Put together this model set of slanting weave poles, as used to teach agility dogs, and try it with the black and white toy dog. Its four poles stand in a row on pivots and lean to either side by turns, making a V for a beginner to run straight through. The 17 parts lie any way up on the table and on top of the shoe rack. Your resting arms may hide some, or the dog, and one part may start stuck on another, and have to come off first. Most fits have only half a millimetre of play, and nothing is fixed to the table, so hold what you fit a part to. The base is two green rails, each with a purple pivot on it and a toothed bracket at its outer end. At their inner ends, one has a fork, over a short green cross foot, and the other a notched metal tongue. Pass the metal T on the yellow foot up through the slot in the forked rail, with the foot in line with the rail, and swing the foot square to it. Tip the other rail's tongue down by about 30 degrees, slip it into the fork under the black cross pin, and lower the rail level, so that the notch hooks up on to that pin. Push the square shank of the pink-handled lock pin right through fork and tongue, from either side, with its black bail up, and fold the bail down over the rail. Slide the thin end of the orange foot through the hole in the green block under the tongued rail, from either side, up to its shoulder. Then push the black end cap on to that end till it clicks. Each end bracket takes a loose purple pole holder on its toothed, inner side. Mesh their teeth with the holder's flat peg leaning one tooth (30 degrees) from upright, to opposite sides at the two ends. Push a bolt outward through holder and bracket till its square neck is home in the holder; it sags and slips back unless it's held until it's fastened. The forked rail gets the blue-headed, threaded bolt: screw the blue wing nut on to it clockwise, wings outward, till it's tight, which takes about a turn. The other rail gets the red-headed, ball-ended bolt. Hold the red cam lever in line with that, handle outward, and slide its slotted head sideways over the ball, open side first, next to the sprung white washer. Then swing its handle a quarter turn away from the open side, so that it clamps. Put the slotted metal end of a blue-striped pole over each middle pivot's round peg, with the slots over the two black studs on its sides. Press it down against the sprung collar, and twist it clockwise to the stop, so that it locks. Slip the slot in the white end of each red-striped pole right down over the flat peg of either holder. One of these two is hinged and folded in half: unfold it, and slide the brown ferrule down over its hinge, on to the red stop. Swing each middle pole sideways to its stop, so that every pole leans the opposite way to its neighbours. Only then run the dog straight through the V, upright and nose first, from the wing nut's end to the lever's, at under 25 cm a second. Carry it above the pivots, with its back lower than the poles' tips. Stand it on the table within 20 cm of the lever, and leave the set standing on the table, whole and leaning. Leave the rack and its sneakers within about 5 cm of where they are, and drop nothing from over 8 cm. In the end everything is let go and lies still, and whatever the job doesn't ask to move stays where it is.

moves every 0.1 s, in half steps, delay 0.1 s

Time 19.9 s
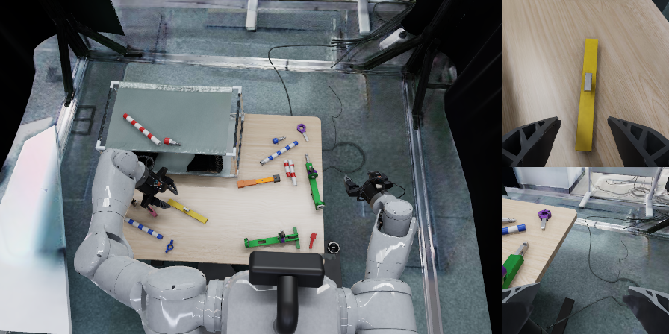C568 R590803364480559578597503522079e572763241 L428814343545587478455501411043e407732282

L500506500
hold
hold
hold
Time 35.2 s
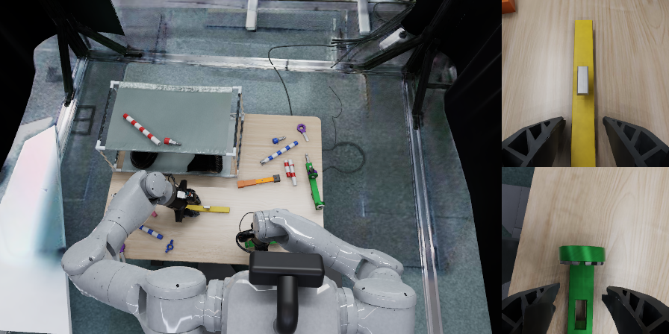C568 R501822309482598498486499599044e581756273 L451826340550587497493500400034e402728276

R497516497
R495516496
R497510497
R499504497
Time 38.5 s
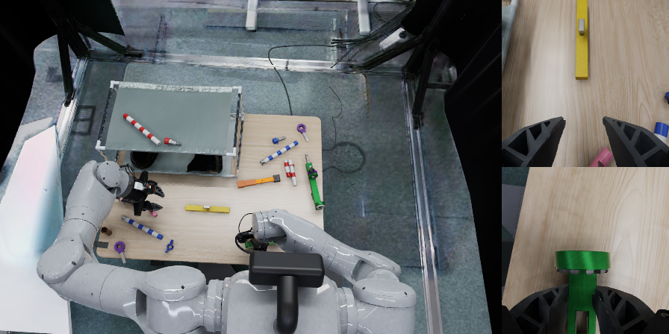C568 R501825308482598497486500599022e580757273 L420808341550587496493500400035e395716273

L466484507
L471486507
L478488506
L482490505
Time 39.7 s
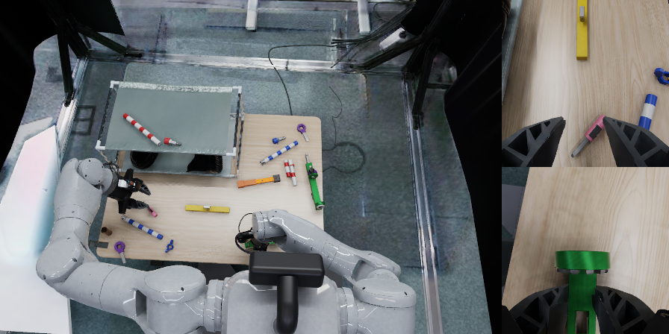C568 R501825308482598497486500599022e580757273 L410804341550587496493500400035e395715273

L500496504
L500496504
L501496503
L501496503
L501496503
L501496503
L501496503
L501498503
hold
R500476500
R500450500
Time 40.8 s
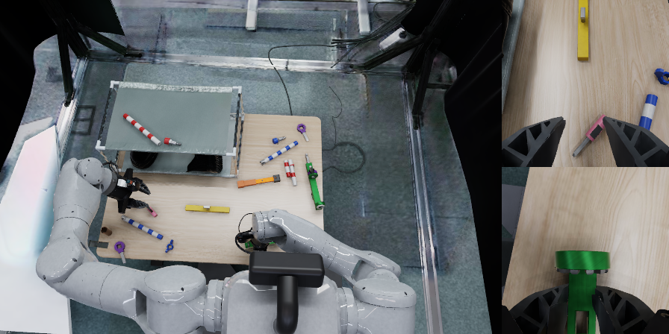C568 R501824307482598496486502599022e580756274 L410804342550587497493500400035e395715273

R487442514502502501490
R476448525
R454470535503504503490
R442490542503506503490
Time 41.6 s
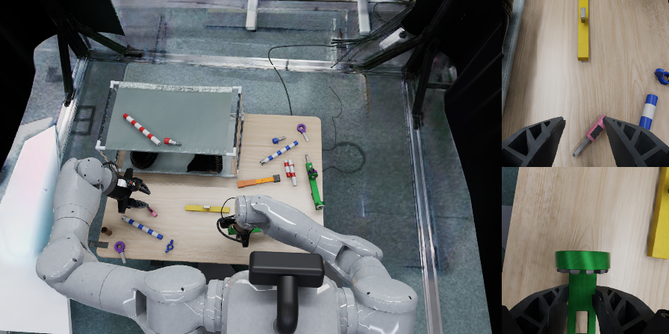C568 R484814319479598499493500600022e565754283 L410804342550587497493500400035e395715273

R441500540501506503490
R439500541501506503490
R441498540500506504490
R441498540498508504490
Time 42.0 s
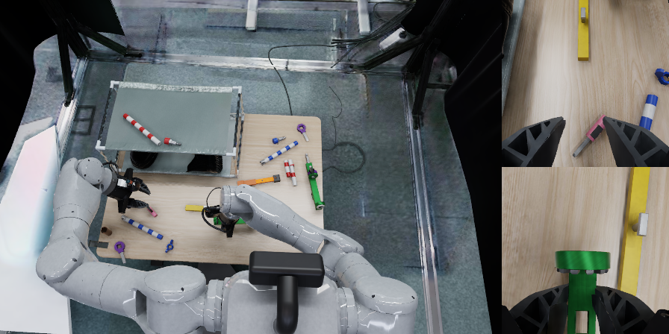C568 R471814327476597500497499600022e552752286 L410804342550587497493500400035e395715273

R441500540499508502490
R445500537501506503490
R466500522
R475500517499504502490
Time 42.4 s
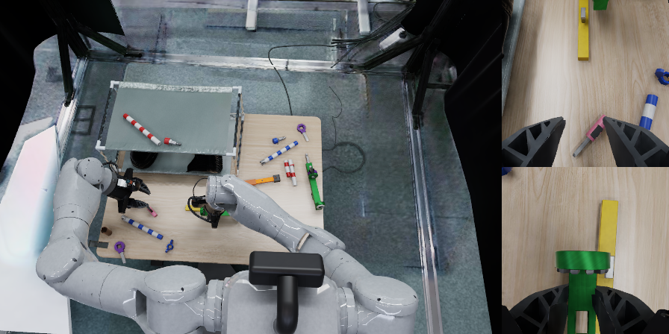C568 R461814333475597502502499600022e541749288 L410804342550587497493500400035e395715273

R474500519
R472498518499504502490
R478500516
R482500512
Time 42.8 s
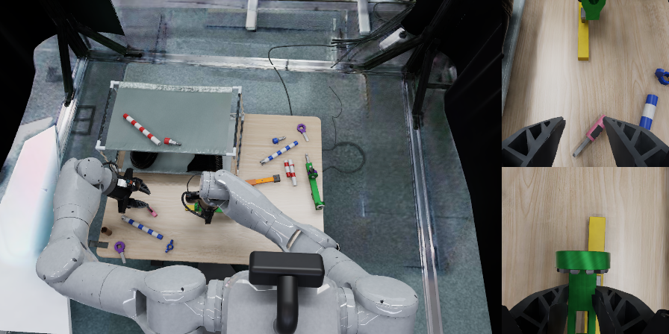C568 R457814337474597502504499600022e535746289 L410804342550587497493500400035e395715273

R485500509499502502490
R487500510
R489502510
R493500506e492492503 Le500500500
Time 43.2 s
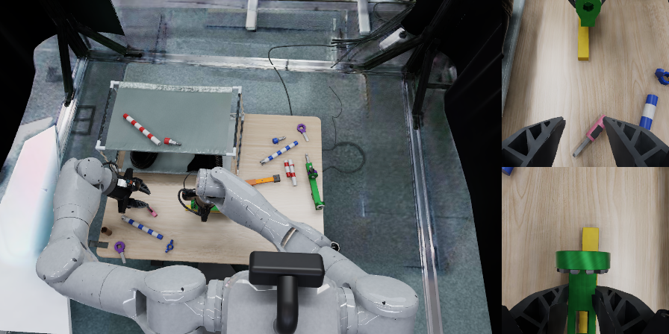C568 R454814338474596502505500600022e532744289 L410804342550587497493500400035e395715273

R493500506
R496502505e498494505 Le500500500
R493500506500502500490
R498500505
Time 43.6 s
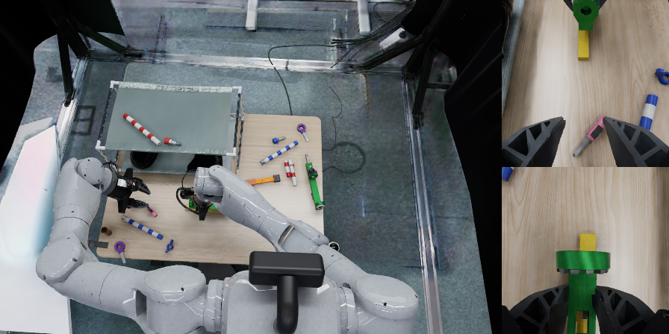C568 R452813339473596502505500600022e530742290 L410804342550587497493500400035e395715273

hold
hold
hold
Re505500502 Le500500500
R499506502
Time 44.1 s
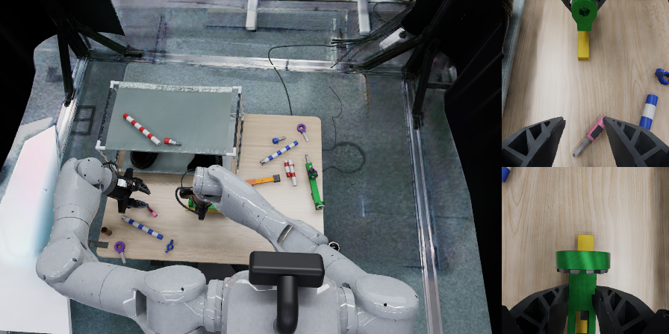C568 R452813339473596502506500600022e530742290 L410804342550587497493500400035e395715273

R503508503e505500504 Le500500500
R499512502499500502490
R500508504
R502506501e503500503 Le500500500
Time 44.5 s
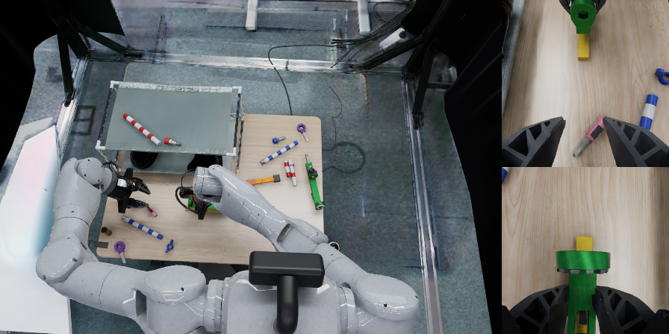C568 R452815340473596502506500600022e530741291 L410804342550587497493500400035e395715273

R498506499
R503508503e502498505 Le500500500
R501512503500502500490
R500508504
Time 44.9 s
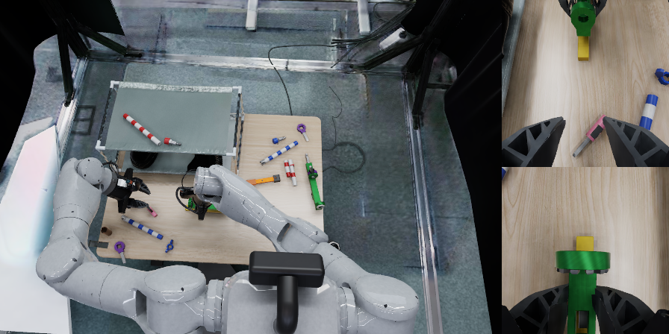C568 R452816340472596502507500600022e530741291 L410804342550587497493500400035e395715273

R500506500
hold
hold
hold
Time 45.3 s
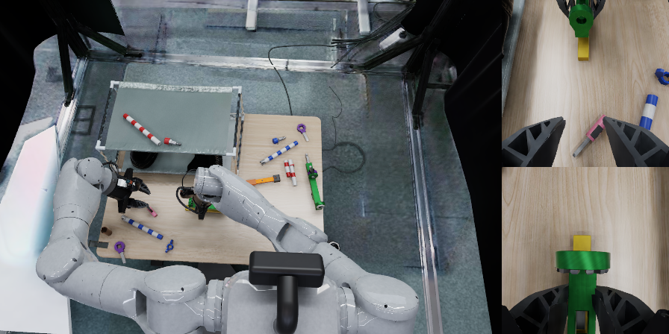C568 R451816340472596502507500600022e529741291 L410804342550587497493500400035e395715273

hold
R499500497
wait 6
Re503498503 Le500500500
R500504500
R503508503502498501490
R501510503
R500506500e499494506 Le500500500
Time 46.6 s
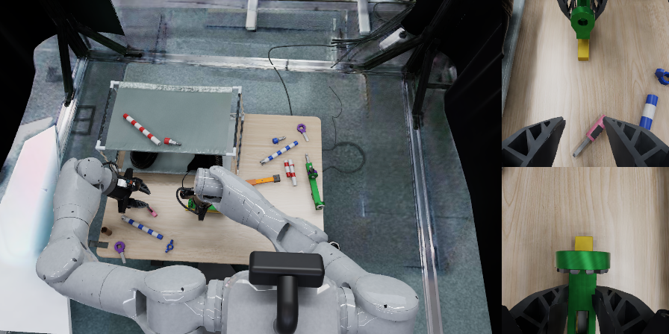C568 R451818340471596502506500600022e530741292 L410804342550587497493500400035e395715273

R500506500
R504504506e499492508 Le500500500
R503508503
R503512503
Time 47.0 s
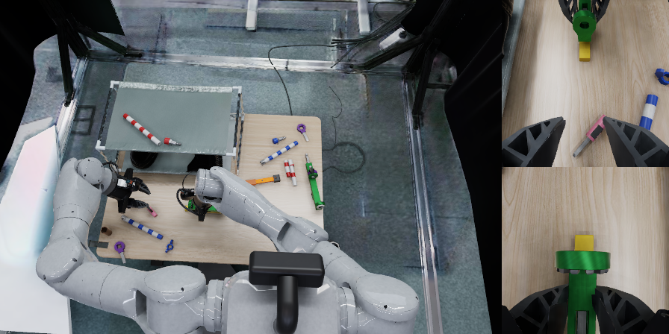C568 R451819339471596501507500600022e530740292 L410804342550587497493500400035e395715273

R501510503e494492504 Le500500500
R499506502
R500502504e495492507 Le500500500
R500506504
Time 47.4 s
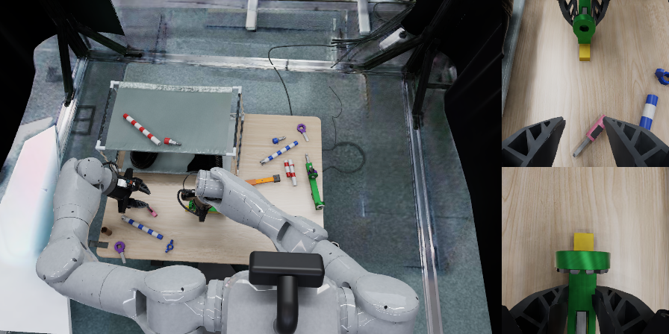C568 R451821339471596501507501600022e530740293 L410804342550587497493500400035e395715273

R500504504e495492507 Le500500500
R501508503
R501508503
R503508503
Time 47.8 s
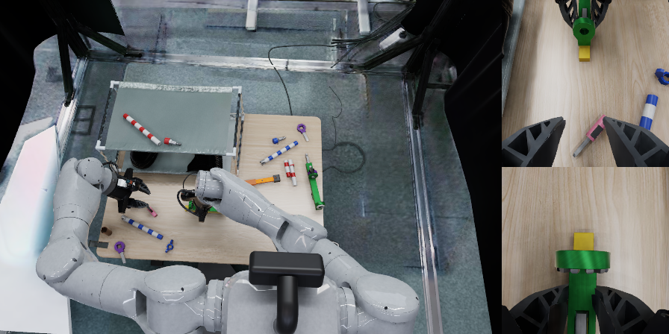C568 R451822339471596502506500600022e529739293 L410804342550587497493500400035e395715273

R503504503
R504502502
hold
hold
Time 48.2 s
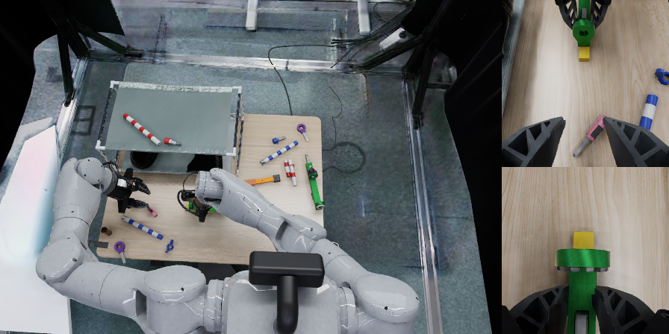C568 R451822340471596502506500600022e529739293 L410804342550587497493500400035e395716274

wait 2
L528514506501500494492
L554526511499500487492
L568534510498500484495
L563534510498500484482
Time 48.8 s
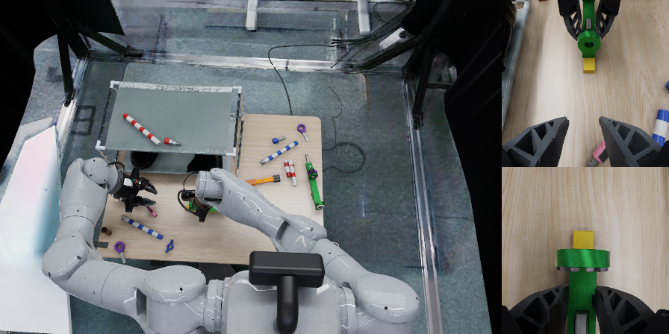C568 R451822340471596502506500600022e529739293 L419807344556583497494501400027e397719276

L563534510498500484483
L560532509497500486491
L537522505498500490500
L529516504500500491490
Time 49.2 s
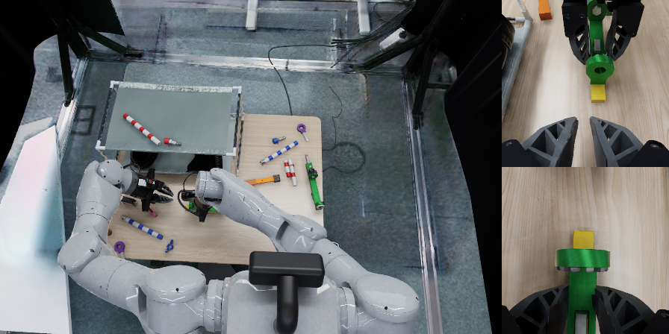C568 R451822340471596502506500600022e529739293 L430813346564576496494501400011e402726280

L528516506499498493490
L531516505499500493500
L524514504498500495500
L519512502500500496500
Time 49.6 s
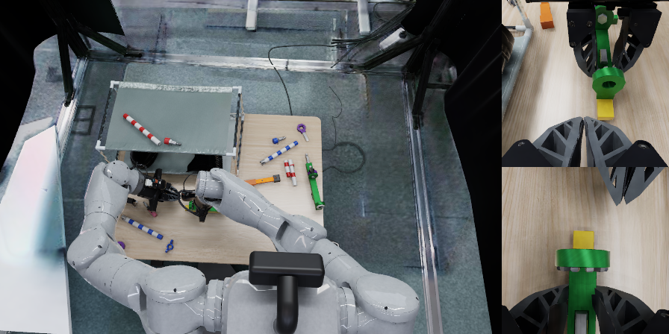C568 R451822340471596502506500600022e529739293 L436816347568573496494501400000e405728282

L515508500e504498511
L511508500499500497500e502496510
L505508498
L509508500499500497500
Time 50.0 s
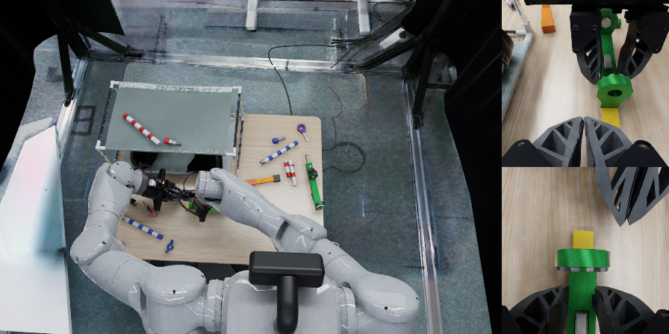C568 R451822340471596502506500600022e529739293 L438817348570572497494501400000e406729284

L509506500
L509506500
L505504498
L503504497
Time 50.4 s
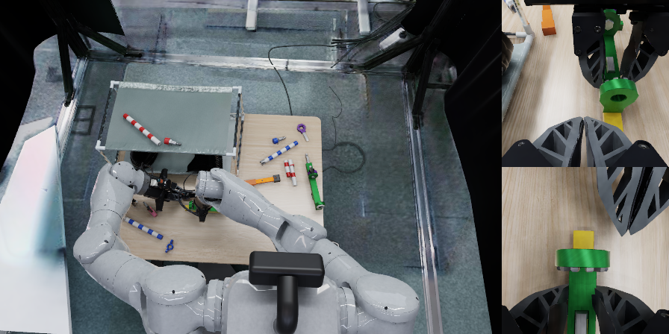C568 R451822340471596502506500600022e529739293 L440818348571571497495501400000e407730284

L502504496
L502504496
L499504497
L499502497
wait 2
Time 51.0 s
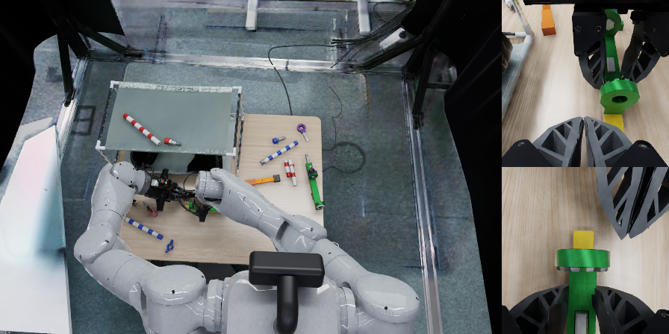C568 R451822340471596502506500600022e529739293 L440818348571571497494501400000e408731285

hold
L500518496498500499500
L500536496
L500542491
L499538488
L495524476
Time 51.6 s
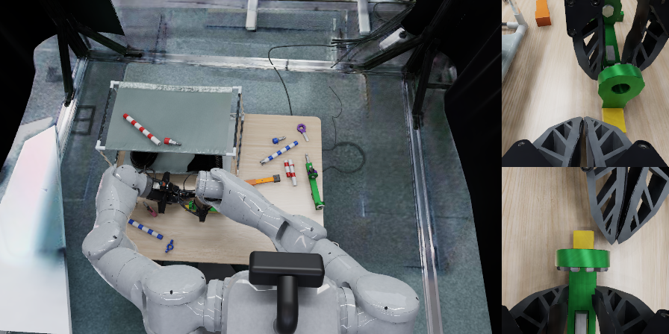C568 R451822340471596502506500600022e529739293 L440825347571570497494501400000e409733285

L494510463
L494502458
L498500460
L502500460
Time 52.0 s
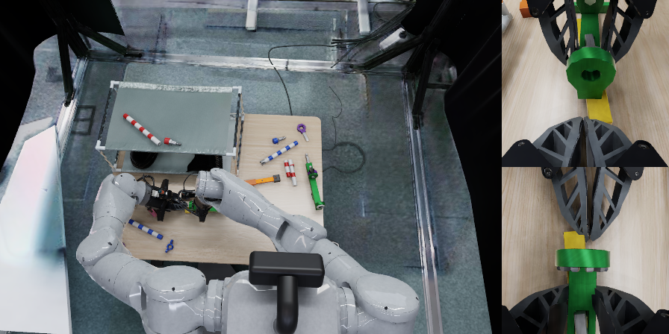C568 R451822340471596502506500600022e529739293 L439826340571571496494500400000e406732281

L504500460
L510498463
L512498462
L518498464
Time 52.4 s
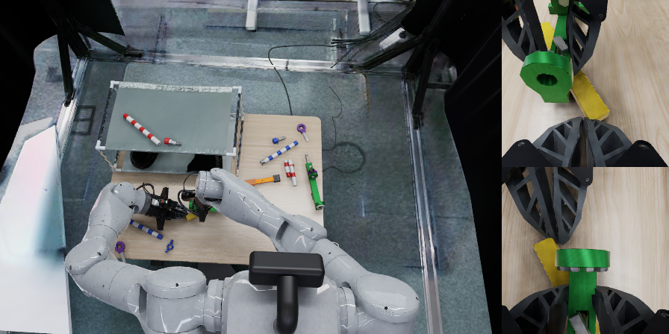C568 R451822340471596502506500600022e529739293 L441826332571571497495501400000e402729275

L520500465
L523500467
L524500465
L527500468
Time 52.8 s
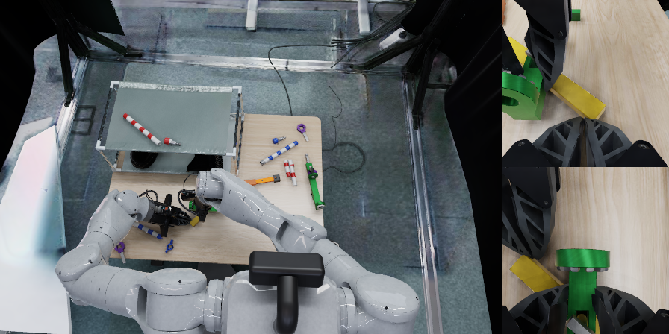C568 R451822340471596502506500600022e529739293 L445826327571570497495501400000e399726270

L529502473
L525502483
L521500487
L517500492
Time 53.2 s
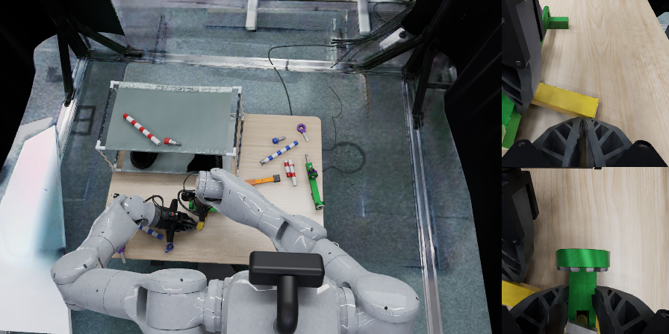C568 R451822340471596502506500600022e529739293 L450826323571570497495500400000e398725269

L518500493
L511500494
L509500495
L509502495
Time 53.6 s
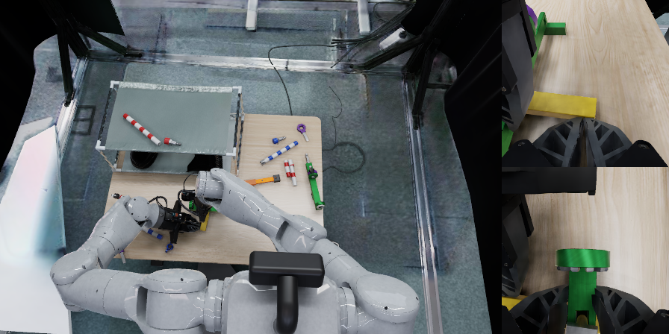C568 R451822340471596502506500600022e529739293 L452826322571570496495500400000e397725268

L511502494
L507502494
L506500496
L509500495
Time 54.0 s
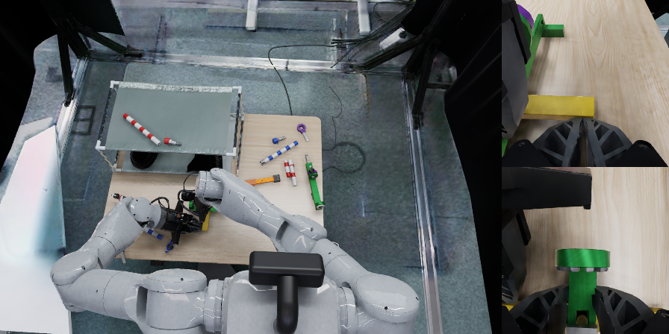C568 R451822340471596502506500600022e529739293 L454826322571570496495500400000e397725268

L511500496
L507502494
L503502497
hold
